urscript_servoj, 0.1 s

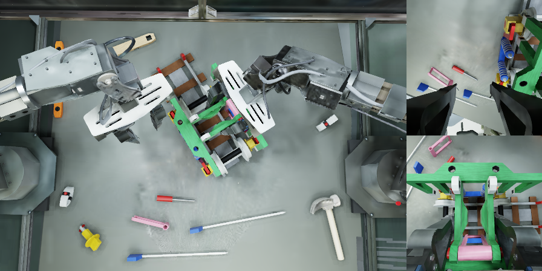R joints -28 5 11 29 60 110, 116 -34 169, -25 42 -87, 85 52 0, 53. L joints 23 2 2 -15 87 -100, 82 107 220, -23 -9 -97, 54 -84 -5, 36. Camera -4 0 845, 13 -1 -99, 1 -100 1
servoj([-0.4898, 0.0929, 0.1895, 0.5024, 1.0416, 1.9216]) # right
rq_move(54) # right
servoj([0.4071, 0.0275, 0.0274, -0.2646, 1.5192, -1.7502]) # left
rq_move(119) # left

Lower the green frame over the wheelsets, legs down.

servoj([-0.4821, 0.0875, 0.1943, 0.5088, 1.0358, 1.9157]) # right
rq_move(206) # right
rq_move(116) # left
